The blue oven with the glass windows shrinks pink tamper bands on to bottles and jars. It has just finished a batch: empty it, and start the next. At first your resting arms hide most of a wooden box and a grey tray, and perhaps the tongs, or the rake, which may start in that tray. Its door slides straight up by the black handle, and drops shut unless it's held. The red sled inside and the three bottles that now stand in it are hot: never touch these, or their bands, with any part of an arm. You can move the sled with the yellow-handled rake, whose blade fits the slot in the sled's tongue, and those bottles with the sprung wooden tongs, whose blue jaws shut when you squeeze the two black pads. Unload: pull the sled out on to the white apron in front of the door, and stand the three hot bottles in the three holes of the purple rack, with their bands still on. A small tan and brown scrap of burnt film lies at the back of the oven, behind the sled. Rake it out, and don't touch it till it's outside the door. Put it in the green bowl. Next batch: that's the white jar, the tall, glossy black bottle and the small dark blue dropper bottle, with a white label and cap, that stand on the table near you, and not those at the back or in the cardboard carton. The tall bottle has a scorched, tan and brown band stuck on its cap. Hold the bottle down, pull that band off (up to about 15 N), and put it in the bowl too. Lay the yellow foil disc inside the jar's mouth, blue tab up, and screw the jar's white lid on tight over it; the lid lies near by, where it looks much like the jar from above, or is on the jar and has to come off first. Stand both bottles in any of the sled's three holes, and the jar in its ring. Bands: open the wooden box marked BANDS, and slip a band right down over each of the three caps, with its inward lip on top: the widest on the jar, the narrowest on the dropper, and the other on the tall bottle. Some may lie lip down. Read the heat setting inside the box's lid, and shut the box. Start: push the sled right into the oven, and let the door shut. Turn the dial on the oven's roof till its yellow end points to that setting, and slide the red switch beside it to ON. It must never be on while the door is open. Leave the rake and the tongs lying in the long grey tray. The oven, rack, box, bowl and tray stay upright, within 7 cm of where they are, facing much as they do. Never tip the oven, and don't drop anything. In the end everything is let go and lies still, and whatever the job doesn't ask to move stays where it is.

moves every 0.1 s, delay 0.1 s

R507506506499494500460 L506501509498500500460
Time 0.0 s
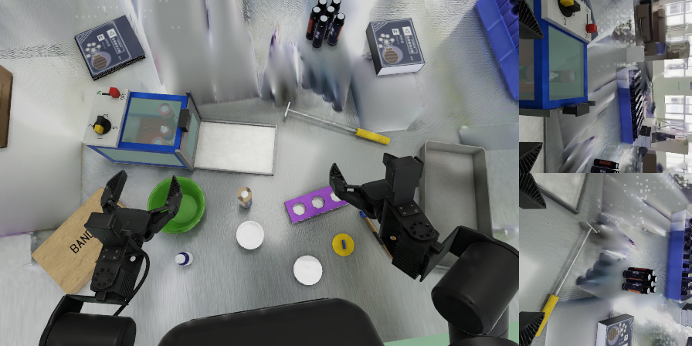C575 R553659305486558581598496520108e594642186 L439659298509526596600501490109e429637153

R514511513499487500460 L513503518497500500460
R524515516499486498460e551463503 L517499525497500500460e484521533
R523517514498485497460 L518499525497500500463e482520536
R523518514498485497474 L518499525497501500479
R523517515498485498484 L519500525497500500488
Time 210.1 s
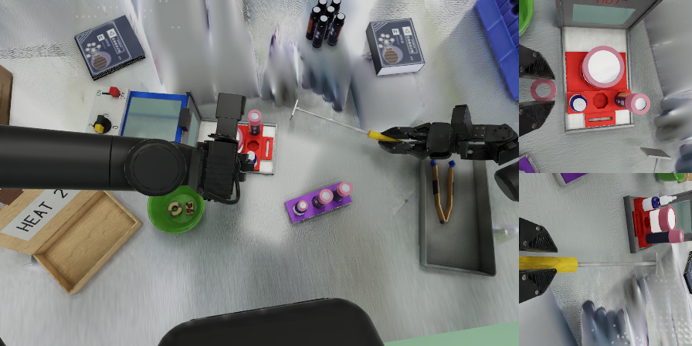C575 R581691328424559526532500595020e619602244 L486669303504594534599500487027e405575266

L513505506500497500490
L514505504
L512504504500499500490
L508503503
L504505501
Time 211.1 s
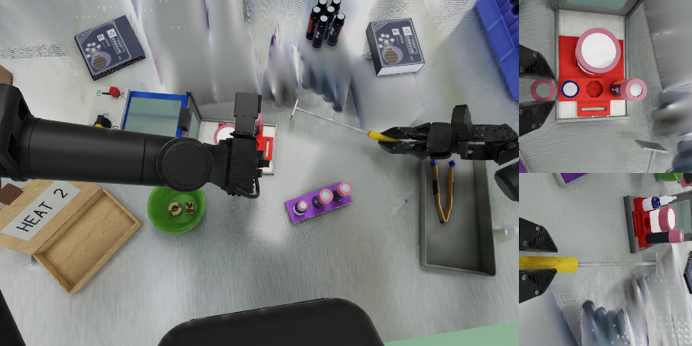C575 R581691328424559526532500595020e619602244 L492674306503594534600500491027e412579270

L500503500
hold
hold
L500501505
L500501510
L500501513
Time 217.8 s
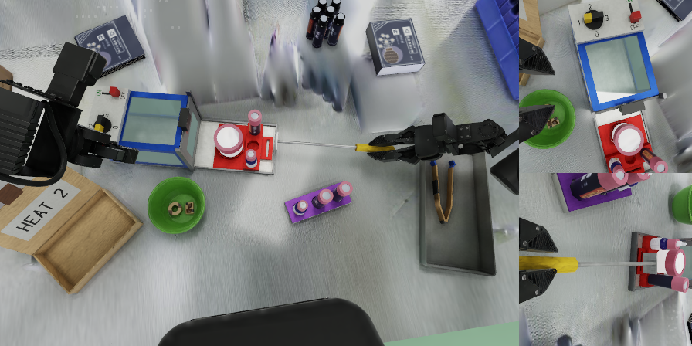C575 R572690320425565511508493599020e620599245 L431636297504597525594504467038e376564229

L476490498
L475497498500503500500
L469502494499505501500
L467504494499504501500e495504487
L468505494499504501500e495504487
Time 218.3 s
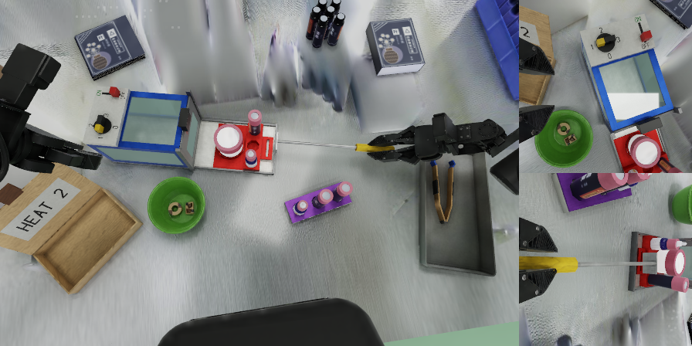C575 R572690320425565511508493599020e620599245 L416634294505597522592504460038e374566223

L466505493499504501500
L469505494499504500500
L469505494499504500500
L466503493499505502500
L469504493499505502500
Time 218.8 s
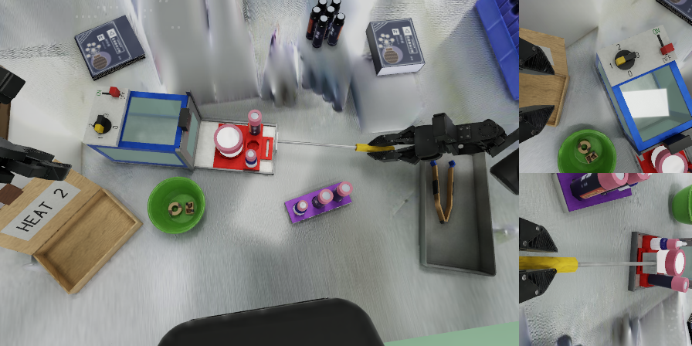C575 R572690320425565511508493599020e620599245 L398638290505598518588504452038e371568215

L470505492499505501500
L468507491499505501500
L471507492499505501500
L472507492498506501500
L469508492498507500500
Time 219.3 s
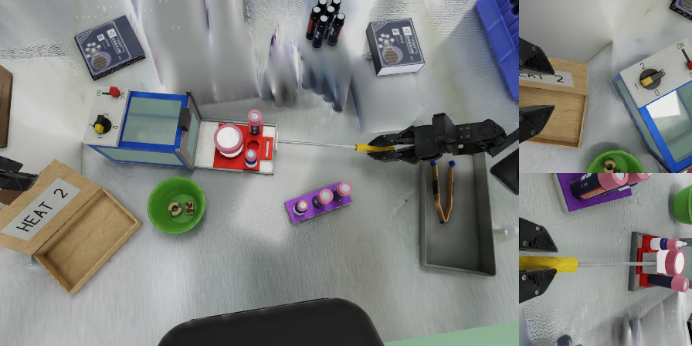C575 R572690320425565511508493599020e620599245 L384641286505599515583504445038e370570205

L462506491498506501500e507459476
L459505488498503502500e507465480
L468505490498502502500
L478505493
L486503496
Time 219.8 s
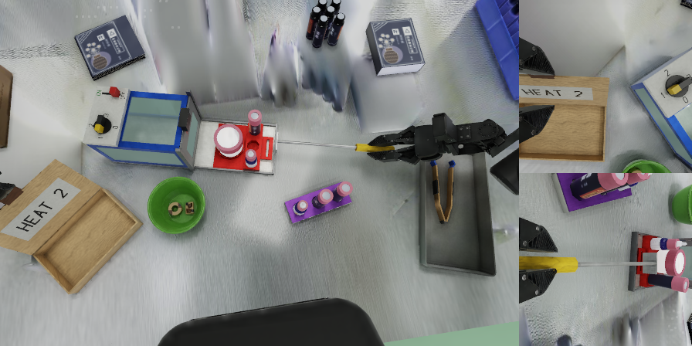C575 R572690320425565511508493599020e620599245 L370644283505599512578504438038e372561199

L489501497500501501500
L489501498
L488501497499501500500
L490501498
L491501498499501501500
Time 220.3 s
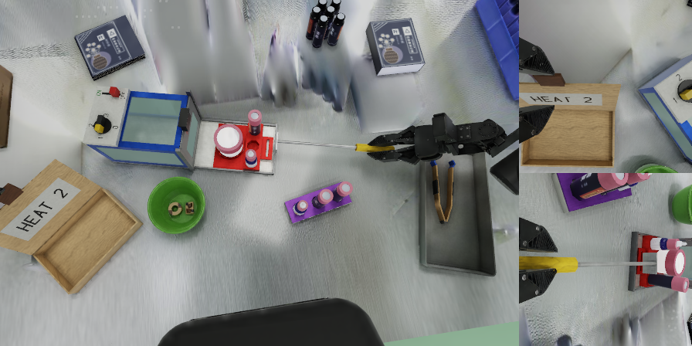C575 R572690320425565511508493599020e620599245 L365645281505599511577504436038e372559197

L492502498
L492502498
L492502498500501500500
L494500498
L497499499
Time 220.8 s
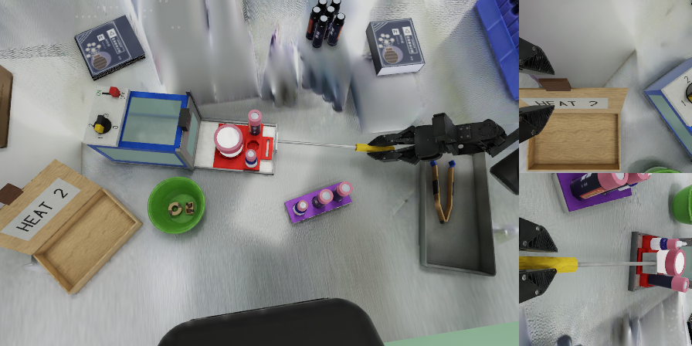C575 R572690320425565511508493599020e620599245 L362646280504599510576503435038e372559198

L499499500
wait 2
L494512506
L488524512
L491527512
L498522505
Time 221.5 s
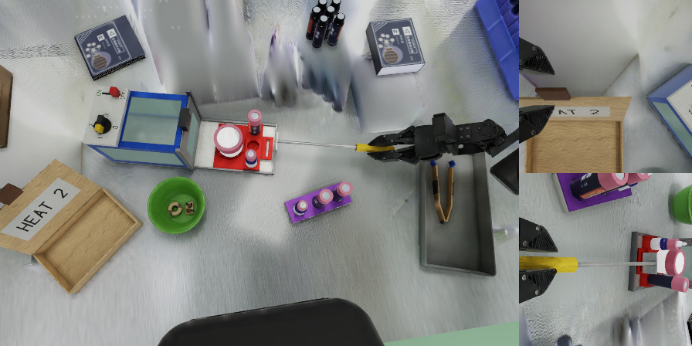C575 R572690320425565511508493599020e620599245 L358653284504599510576504435038e371563199

L503520499
L505521496
L507521495
L509514494
L511509492
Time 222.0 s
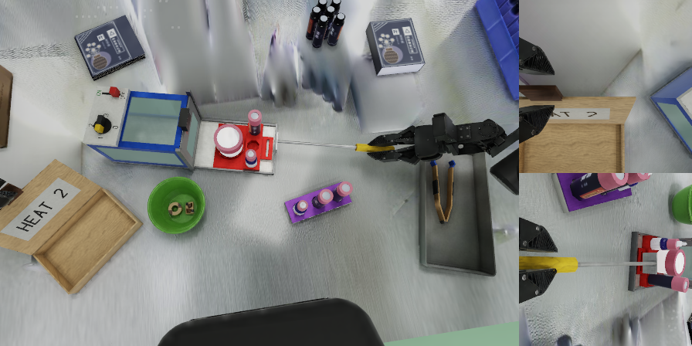C575 R572690320425565511508493599020e620599245 L360662282504599511576504435038e370566200

L512501489
L513496487501501501500
L519495482505501504500
L525497478509501507500
L525498477509501506500
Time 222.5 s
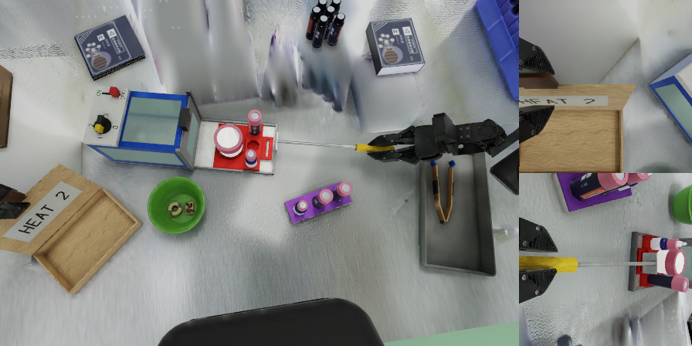C575 R572690320425565511508493599020e620599245 L367662276500599516575510435038e372560195

L524500478509501505500
L523503478510501506500
L525507477510501507500
L526510477510501507500
L526513477510501506500
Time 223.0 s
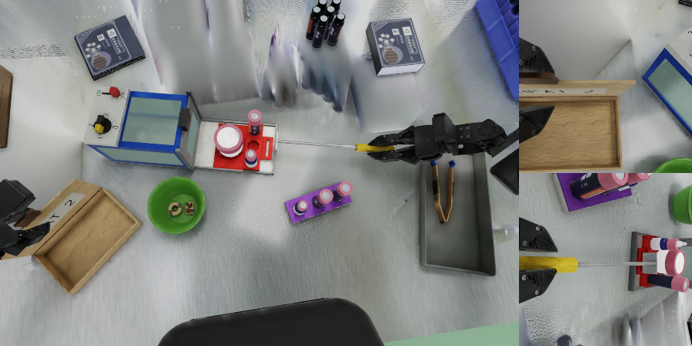C575 R572690320425565511508493599020e620599245 L379663267487593534572532438038e378552182

L525516477509501506500
L523519478509501506500
L523522479509502506500
L522526479509502506500e489515517
L522528479508502506500e485524523
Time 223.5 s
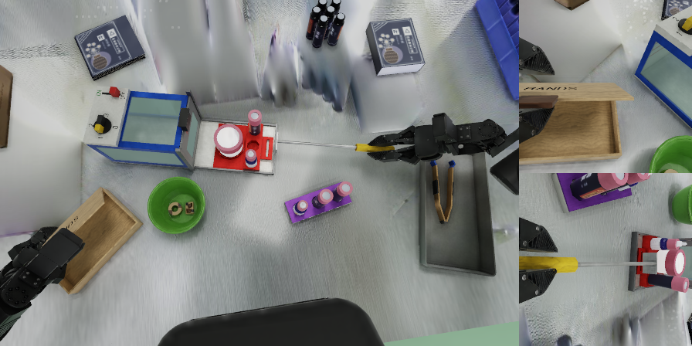C575 R572690320425565511508493599020e620599245 L389671259476582553564554445038e378555180

L520532479507502506500
L518533481508502506500
L514534483508502506500
L512536484507502506500
L510534488507502506500
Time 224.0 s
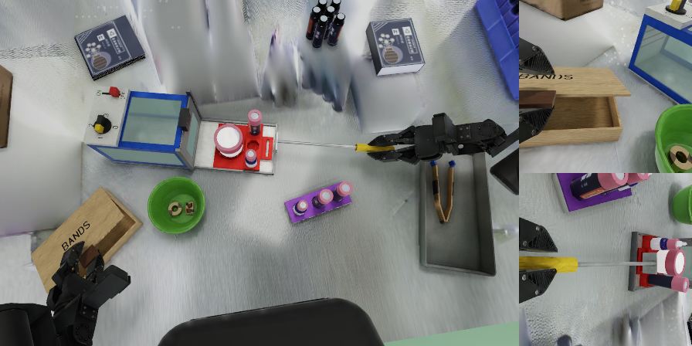C575 R572690320425565511508493599020e620599245 L396684253468567567553571455038e370574191

L508533490507502506500
L505526493506502505500
L503521495504502504500
L501516497504501504500
L501516498504501504500
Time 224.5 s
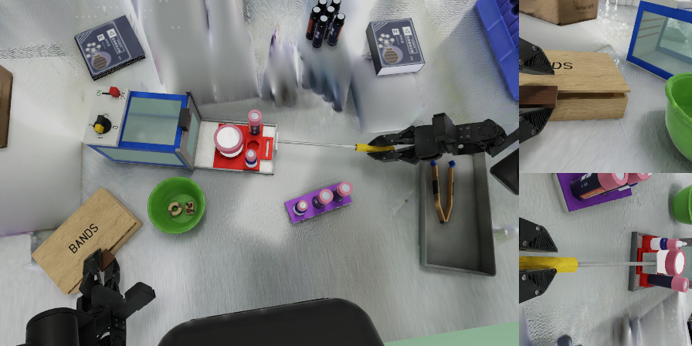C575 R572690320425565511508493599020e620599245 L399696250464555575545581462038e370594198

L507509493
L512502488
L515499485
L516499485
L517482485
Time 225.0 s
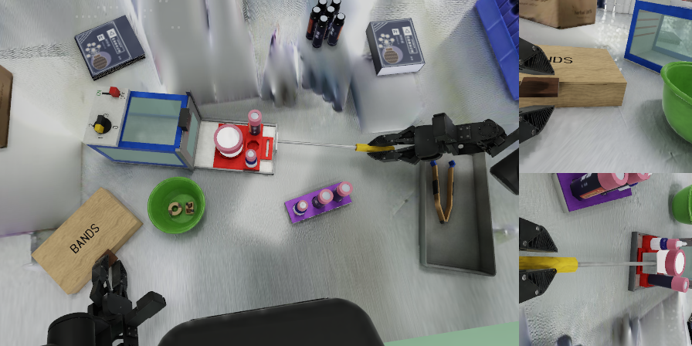C575 R572690320425565511508493599020e620599245 L403698246463551577542584465038e371601199

L517466485
L509474491
L503492494
L500500496
L501501497e499497504
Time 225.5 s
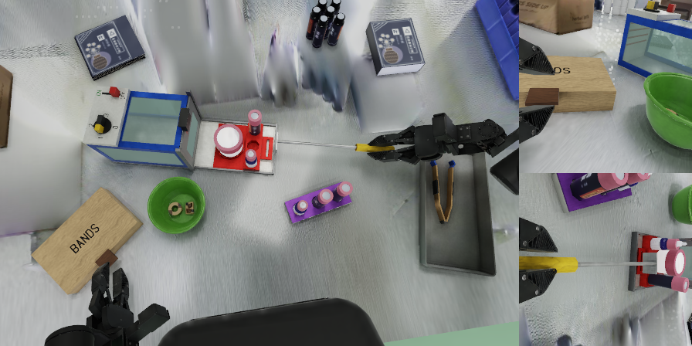C575 R572690320425565511508493599020e620599245 L408690242463552577542583464038e371598194

Le498495508
Le498495510
Le498495510
Le498495510
L510486516502499494512
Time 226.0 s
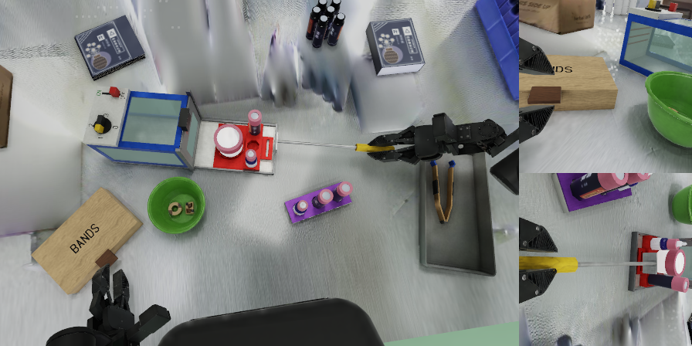C575 R572690320425565511508493599020e620599245 L408690241463552577542583464038e371598193

L519472532503499488512
L523463543505499485509
L522462543506499486500
L522462543506498486500
L522463543505498486500
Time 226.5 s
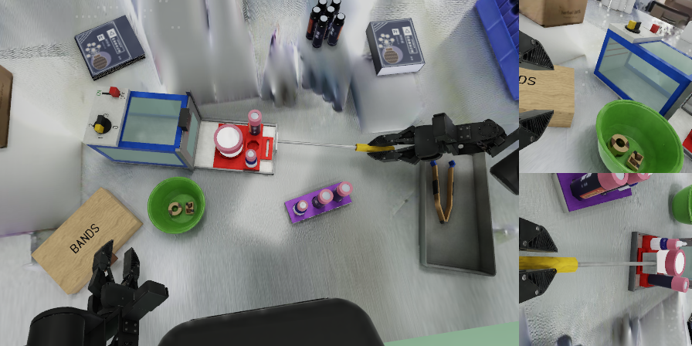C575 R572690320425565511508493599020e620599245 L418676257472555579560574469049e369590199

L522462544506499486500
L522462544507499486500
L520470539506498487500
L518476535505498488500
L513484525504499491500
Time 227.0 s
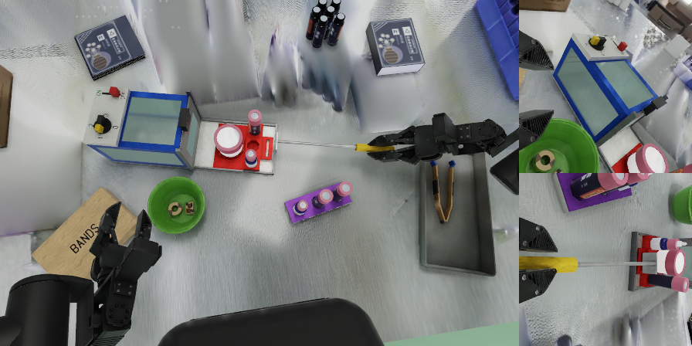C575 R572690320425565511508493599020e620599245 L429660277484554582579557477049e369585203

L512490526505499490500
L515497529504498487500
L516500532505498486500
L516501532505498486500
L515503531504498486500
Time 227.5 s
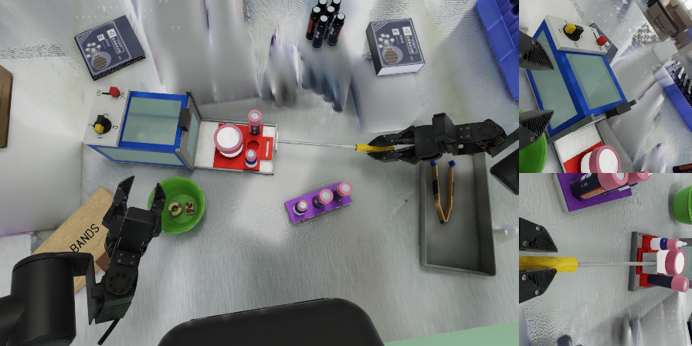C575 R572690320425565511508493599020e620599245 L437659291494550586590541483049e370594203

L515502531505498485500
L515502531505497485500
L515504530504497486500
L509501519503498492500
L507501517503499493500
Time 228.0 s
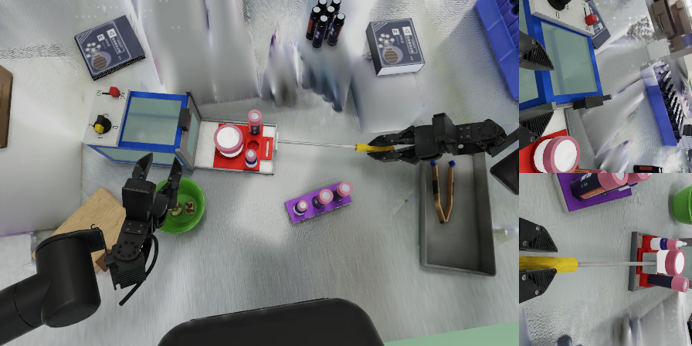C575 R572690320425565511508493599020e620599245 L444660304501545590597520488049e374609203

L509501519503499491500
L509502519502499491500
L505501511501499495500e508516497
L503501509502499496500e507514496
L504502509502499495500
